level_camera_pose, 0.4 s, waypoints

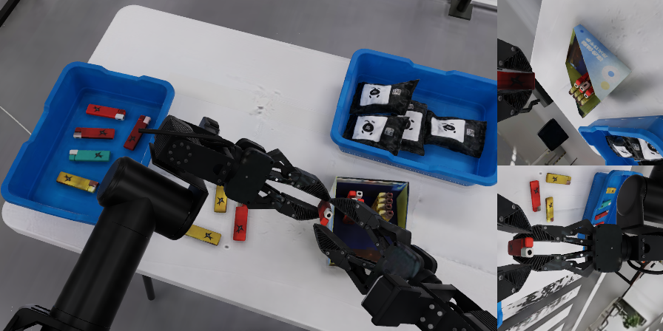R 120 668 241, -55 39 74, 48 -57 66, 42. L 106 701 277, 84 51 -17, 48 -57 66, 23. Camera 874, 0 90 44, 100 0 0
R530667310445539574548443566042 L527675319584551483548443566023

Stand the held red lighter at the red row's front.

R530667310445539574548443566012 L527675319584551483548443566012
